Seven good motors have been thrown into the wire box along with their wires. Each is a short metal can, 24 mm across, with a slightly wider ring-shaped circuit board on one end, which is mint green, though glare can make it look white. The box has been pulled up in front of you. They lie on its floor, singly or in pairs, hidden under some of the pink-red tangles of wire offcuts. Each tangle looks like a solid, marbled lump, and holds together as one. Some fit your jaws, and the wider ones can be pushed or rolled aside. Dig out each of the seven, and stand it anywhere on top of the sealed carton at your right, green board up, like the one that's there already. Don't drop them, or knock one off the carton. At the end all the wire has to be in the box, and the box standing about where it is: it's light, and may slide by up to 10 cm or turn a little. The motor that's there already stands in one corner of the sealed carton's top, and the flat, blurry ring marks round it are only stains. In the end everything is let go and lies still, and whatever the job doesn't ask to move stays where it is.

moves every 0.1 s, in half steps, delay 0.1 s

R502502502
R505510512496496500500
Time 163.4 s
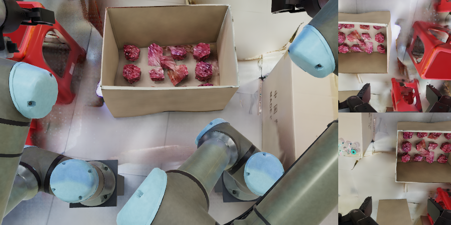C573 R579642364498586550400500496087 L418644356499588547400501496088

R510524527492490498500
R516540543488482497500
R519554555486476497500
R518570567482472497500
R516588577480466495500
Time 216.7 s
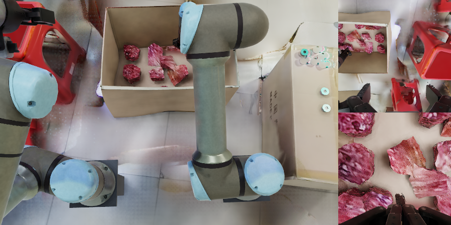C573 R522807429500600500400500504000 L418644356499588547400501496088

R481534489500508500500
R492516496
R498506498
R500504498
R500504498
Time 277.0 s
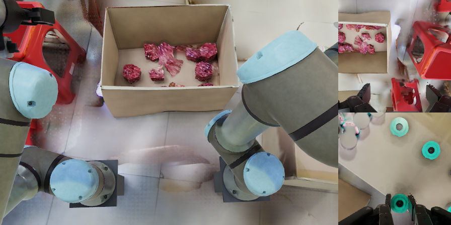C573 R628739346499600500549500413029 L418644356499588547400501496088

R530508470
R506502492
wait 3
R500502500
R500504500
R500506500
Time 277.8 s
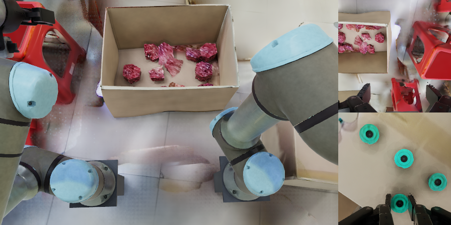C573 R634741340499600500549500413029 L418644356499588547400501496088

R500506500
R500506500
R500506500
R498506500
R498506500
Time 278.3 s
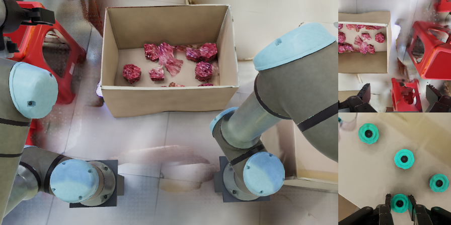C573 R635742340499600500549500413029 L418644356499588547400501496088

R498506500
R500506500
R500506500
R500500500
R500500500
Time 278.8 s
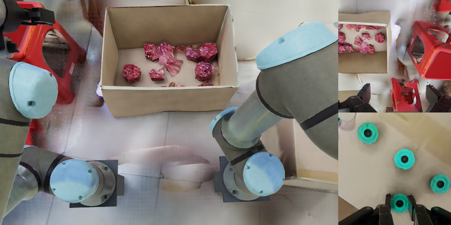C573 R635743340499600500549500413029 L418644356499588547400501496088

R500498500
R500496500
R500494500
R500496500
hold
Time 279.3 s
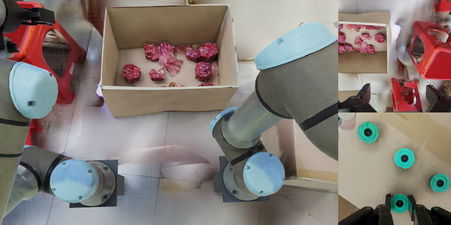C573 R634742340499600499549500413029 L418644356499588547400501496088

hold
hold
R502498500500500500517
R502498500500500500517
R500498500500500500517
R500500500500500500511
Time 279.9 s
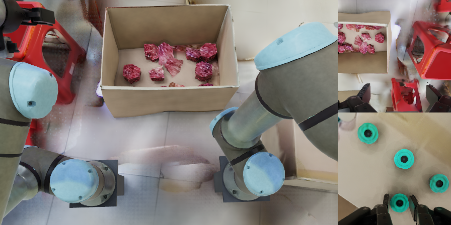C573 R635742340499600499549500413041 L418644356499588547400501496088

hold
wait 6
R500476500
R498452500
R496436504
R490442507
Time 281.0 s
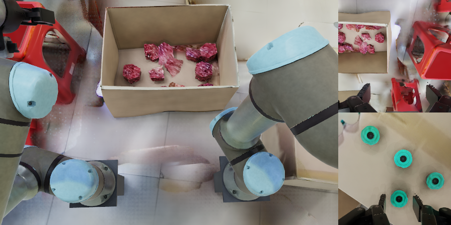C573 R634737340499600499549500413046 L418644356499588547400501496088

R477448515500502498460
R469452518500504498460
R446448531500506498460
R432442540500506500471
R417438549500506500488
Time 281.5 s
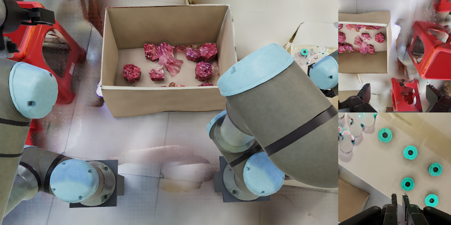C573 R629727343499600499547500412012 L418644356499588547400501496088

R419438547500506500494
R429446542500506498500
R442454535500506498500
R467474518
R486488507
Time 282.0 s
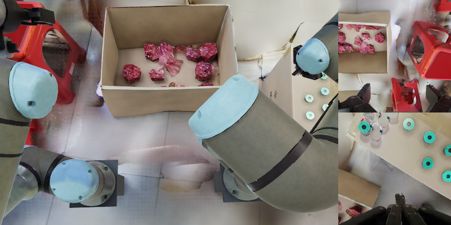C573 R611713354500600499542499409000 L418644356499588547400501496088

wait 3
R500502506
R497508524500502500500
R489518549500504502500
R480528577500506502500
R466544602498508502500
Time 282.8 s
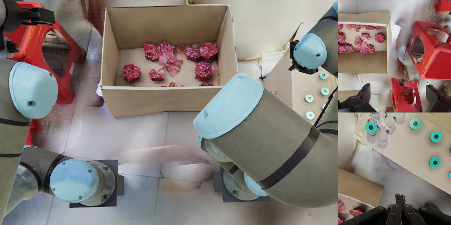C573 R609715360499600499540499409000 L418644356499588547400501496088

R449560623498512500500
R428578636498514500500
R404596643498514500500
R377616645498514500500
R350636642498514500500
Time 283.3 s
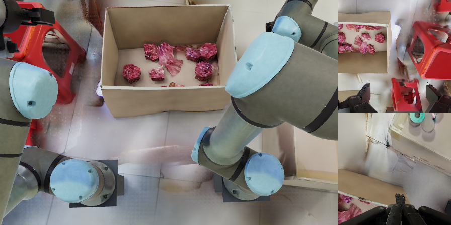C573 R594731389499600498531498405000 L418644356499588547400501496088

R326652628498516500500
R306666607498516500500
R291676578498516500500
R285682550498514500500
R286682522496514498500
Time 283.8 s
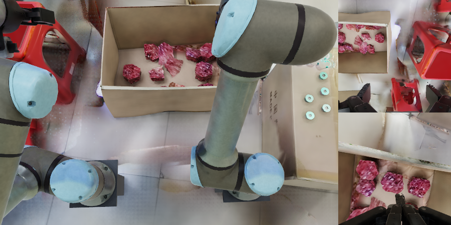C573 R552767414499600497519497402000 L418644356499588547400501496088

R298676496496514498500
R317664475498512498500
R344644463500510500500
R372620459500508500500
R408590463498506498500
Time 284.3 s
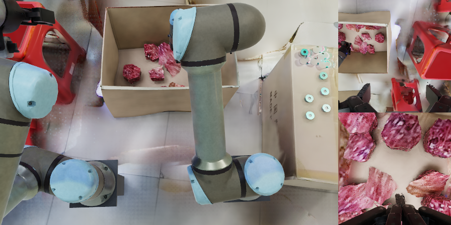C573 R510804412500600495510495401000 L418644356499588547400501496088

R443556473
R477526489
R494508496
hold
hold
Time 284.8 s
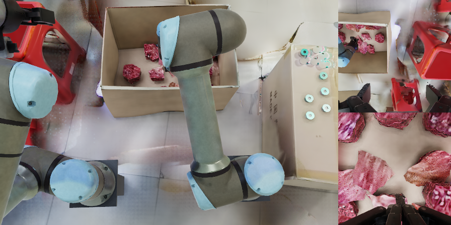C573 R500814408501600495508495400000 L418644356499588547400501496088

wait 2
R500514500
R500526498
R498534500
R498532500500502502500
R500532500
R500534498
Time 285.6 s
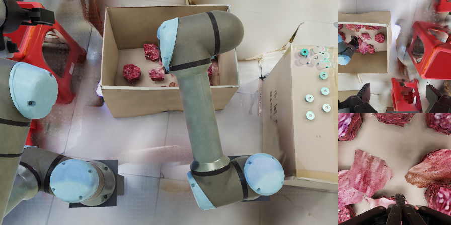C573 R500820407500600494507494400000 L418644356499588547400501496088

R500534500
R500526500
R500526500
R500528500
R500534500
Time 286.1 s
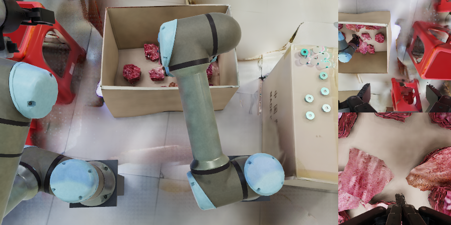C573 R500826407500600494507494400000 L418644356499588547400501496088

R500532500
R500534500
R500534500
R500530500
R498522500
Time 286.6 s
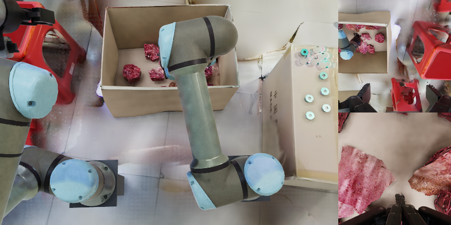C573 R500834407500600494507494400000 L418644356499588547400501496088

R496514500
R494510500
R494506500
R488504501
R482502501
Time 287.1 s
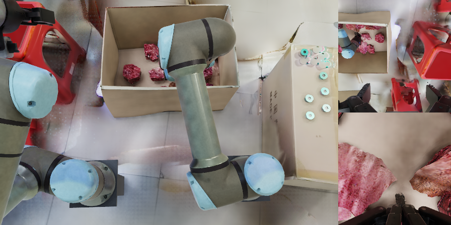C573 R499837407500600494507494400000 L418644356499588547400501496088

R472502500
R468502500
R466502500
R466502500
R468500500
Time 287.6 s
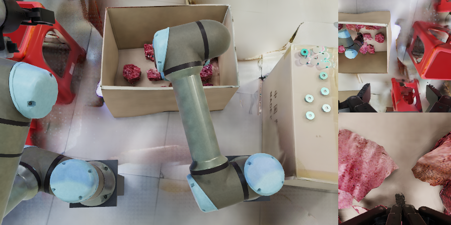C573 R493837407500600494507494400000 L418644356499588547400501496088

R466500500
R466500500
R472502500
R474500501
R472500498
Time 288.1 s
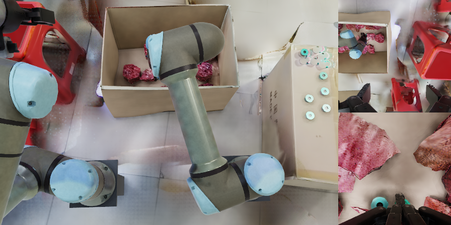C573 R486837407500600494507495400000 L418644356499588547400501496088

R466500500
R466502500
R466502500
R466500498
R466500500
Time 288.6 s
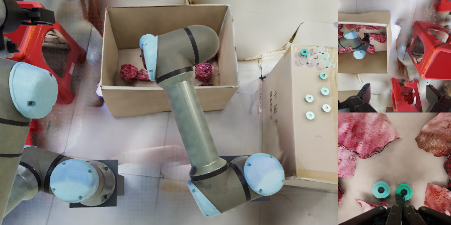C573 R480837408500600494507494400000 L418644356499588547400501496088

R472500500
R494476500
R512450499
R522432501500508500540
R522432503500516498540
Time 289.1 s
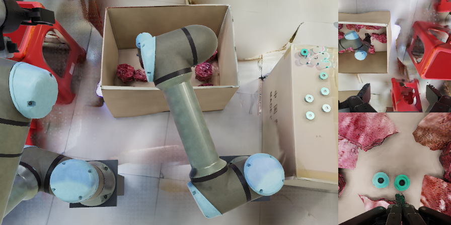C573 R477832407500600494507494400000 L418644356499588547400501496088

R516452501500530496540
R510468503500536496532
R506482502500542496519
R506482502500542496506
R508482502500542494500
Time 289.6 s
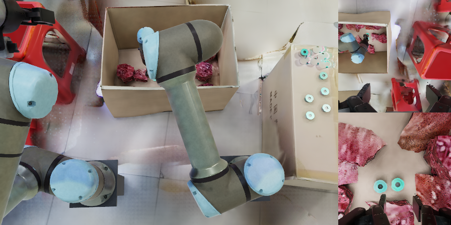C573 R480824407501600494481494402046 L418644356499588547400501496088

R508482502500540496500
R508480502500540496500
R506480500500542496500
R506480500500542494500
R506482500500542496500
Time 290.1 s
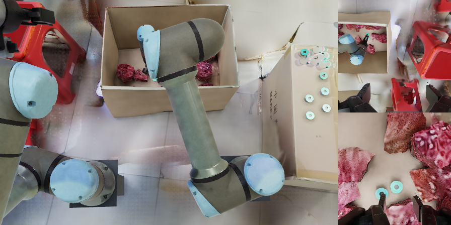C573 R481821407503600493453495412046 L418644356499588547400501496088

R506482502500540496500
R506480502500542496500
R508480502500542494500
R508480502500542496500
R508482500500540496500
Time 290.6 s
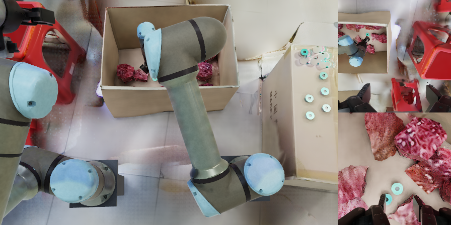C573 R483817407505600492424498435046 L418644356499588547400501496088

R506482500500540496500
R504486502500526496500
R502492502500512498500
R500496504
R500496504
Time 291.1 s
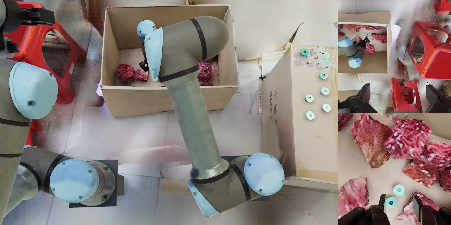C573 R484815406505599490412500452046 L418644356499588547400501496088

R500496504
R500496504
R498496502
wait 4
R498512500500500500495
R498524500500500500495
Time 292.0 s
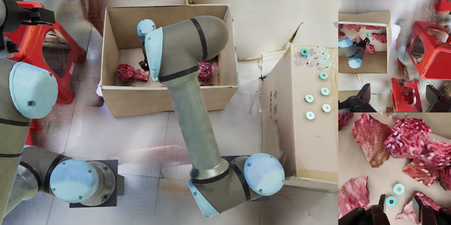C573 R484814407505599491412500452046 L418644356499588547400501496088

R498534498
R498538496
R498538496
R498538496
R498526496
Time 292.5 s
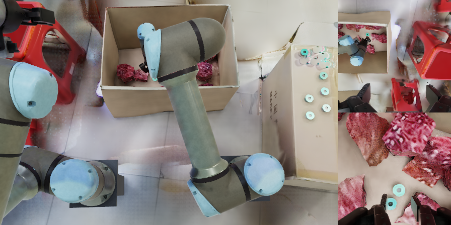C573 R483821407505599491412500452041 L418644356499588547400501496088

R498526496
R498530496
R500538496
R500538496
R500534496
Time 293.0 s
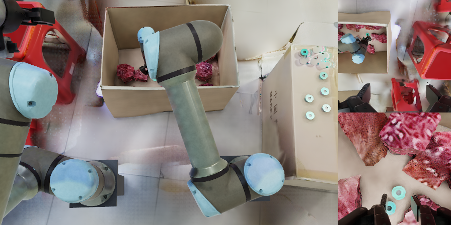C573 R483827407505599491412500452041 L418644356499588547400501496088

R500532496
R498528496
R500528496
R500524496
R502522496
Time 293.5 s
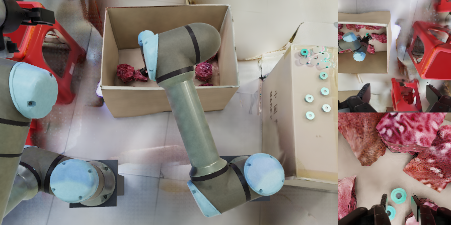C573 R483833406505599491412500452041 L418644356499588547400501496088

R502520496
R502520496
R500518496
R500518498
R502516498
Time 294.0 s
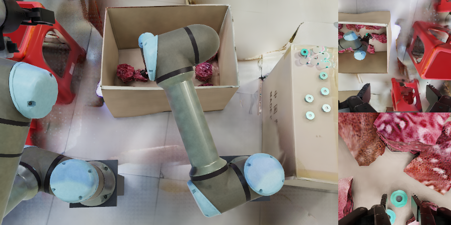C573 R483836406505599491412500452041 L418644356499588547400501496088

R502516496
R502514496
R502512496
R500512498
R502510498
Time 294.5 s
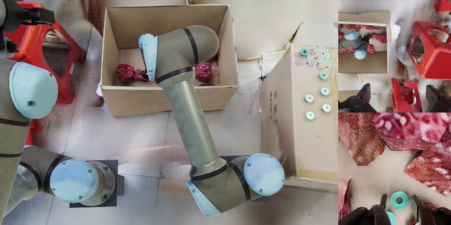C573 R483838406505599491412500452041 L418644356499588547400501496088

R502512496
R502510496
R502512496
R502510498
R502510496
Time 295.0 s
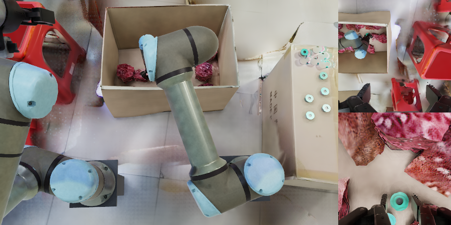C573 R483839406505599491412500452041 L418644356499588547400501496088

R502510496
R502512496
R502512496
R500510498
R500508498
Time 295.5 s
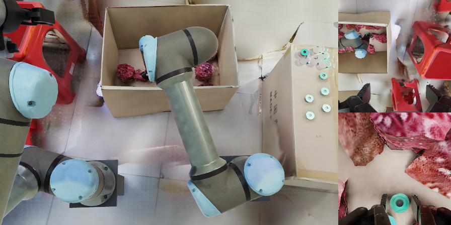C573 R483841406505599491412500452041 L418644356499588547400501496088

R500508498500500500460
R502506496500500500460
R502506496500500500460
R502506496498500500470
R502504496498500500470
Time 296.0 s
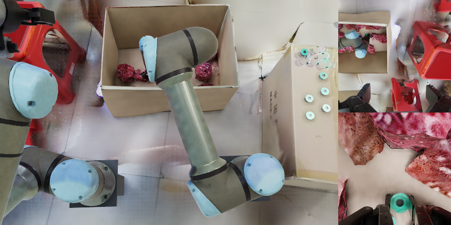C573 R483841406505599491412500452030 L418644356499588547400501496088

R502504496498500500470
R502504496
R502504496
R502504496
R502504496
R502504496
R502504496
R502504496
R502504496
R502504496
R502504496
R502504496
R502504496
R502474498
R500446498
R504404502
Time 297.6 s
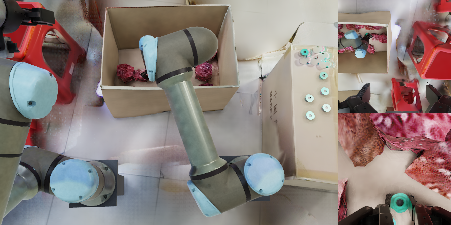C573 R483839405505599490412500452030 L418644356499588547400501496088

R506384506
R528382498
R547392489
R575408476
R586414473
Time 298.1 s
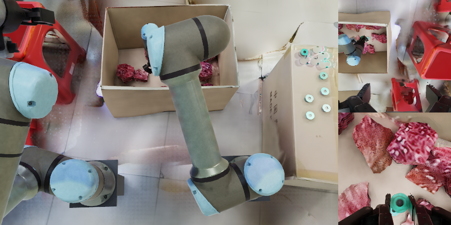C573 R488818404505599490412500452030 L418644356499588547400501496088

R596420469
R596420471
R598420472
R598422470
R598422470
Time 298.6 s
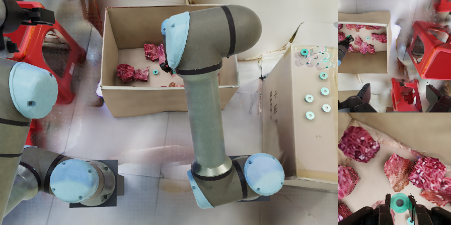C573 R511798396505599490412499452030 L418644356499588547400501496088

R598422470
R598422470
R598424466
R598424466
R598424468
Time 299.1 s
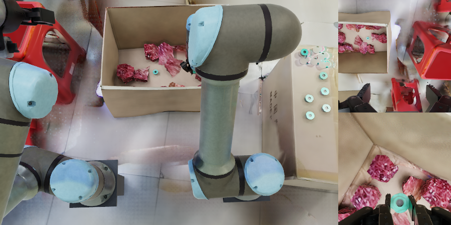C573 R533780388505599490412499452030 L418644356499588547400501496088

R600424468
R600424466
R600424466
R598426466
R598426466
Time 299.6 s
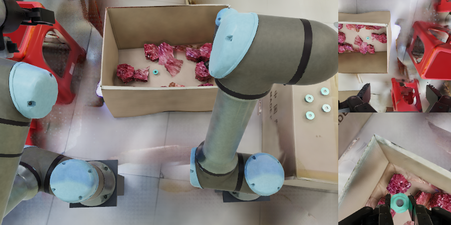C573 R554765381505599490412499452030 L418644356499588547400501496088

R600426466
R600424466
R600426466
R598426466
R600426466
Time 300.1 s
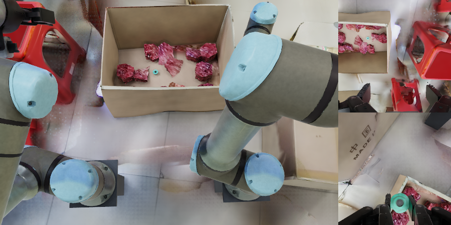C573 R579746372505599490412499452030 L418644356499588547400501496088

R590432467
R582440473
R547464485
R520484495
hold
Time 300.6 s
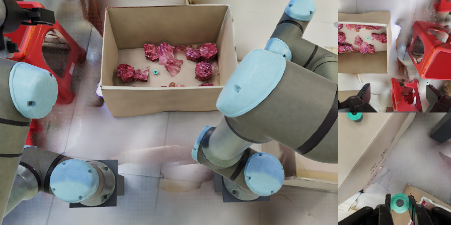C573 R596734366505599490412499452030 L418644356499588547400501496088

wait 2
R524502499
R584514495
R659528479
R703538458500498500490
R696538443
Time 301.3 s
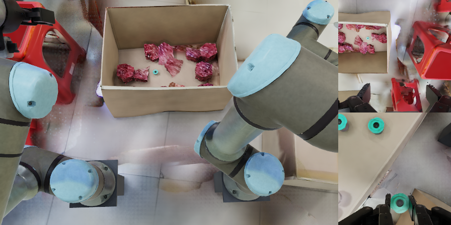C573 R614737364505599491412500452030 L418644356499588547400501496088

R637528450
R566514474
R516504493
hold
hold
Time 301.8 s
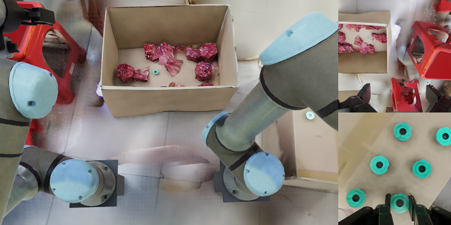C573 R636741357505599491413500451030 L418644356499588547400501496088

hold
R500502500
R500504500
R500506500
R500506500
R498506498
R498506498
R498508498
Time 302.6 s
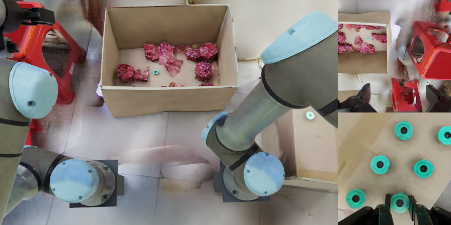C573 R636742357505599491413500451030 L418644356499588547400501496088

R498508498
R498506498
R498506498
R500500500
hold
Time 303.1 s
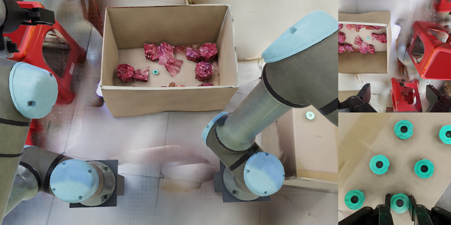C573 R636743357505599491413500451030 L418644356499588547400501496088

hold
hold
hold
R500498500500500500517
R500498500500500500517
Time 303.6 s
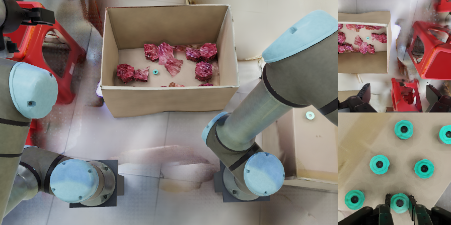C573 R636743357505599491413500451030 L418644356499588547400501496088

R500498500500500500517
R500500500500500500511
hold
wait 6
R500472500
R498446500
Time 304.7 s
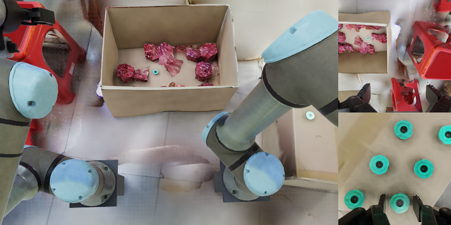C573 R636743357505599490413499451046 L418644356499588547400501496088

R492430506
R483438509
R461442520502496500500
R444442527502492500500
R422438540502490500500
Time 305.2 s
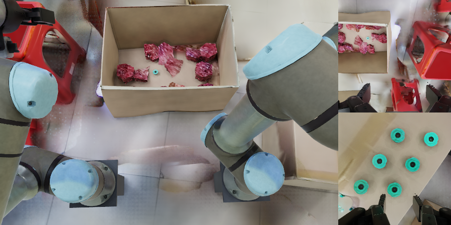C573 R633730358505599491413499451046 L418644356499588547400501496088

R411432547502490500500
R415438543502490502500
R428446538502492502500
R461472520
R481488509
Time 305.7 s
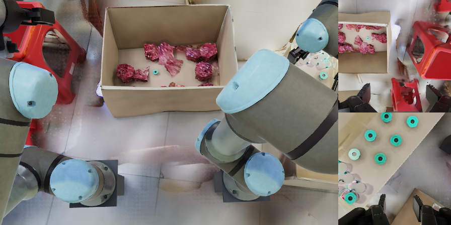C573 R614716368504600493417500444046 L418644356499588547400501496088

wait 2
R496504508500498500500
R486514533500496500500
R468530570500490500500
R446550609502486500500
R418570638502482500500
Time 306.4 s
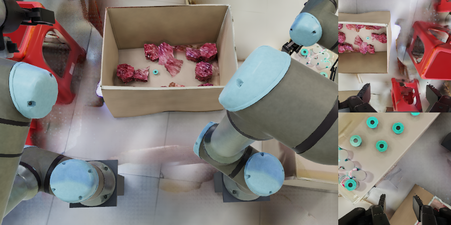C573 R610718377505600493420500440046 L418644356499588547400501496088

R385594656504480502500
R348618664504478502500
R311642659504476504500
R277662645502474502500
R349610585502484502500
